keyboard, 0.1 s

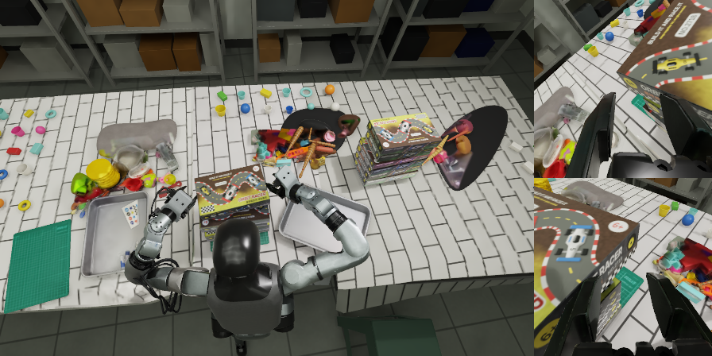R 22 851 474, -69 40 60, 65 -2 76, 39. L -244 841 419, 38 37 85, 74 43 -52, 40. Camera 1065, 1 87 49, 100 -1 0

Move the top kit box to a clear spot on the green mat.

R> a2 r5 w18 z2 L> a1 r4 w20 e1
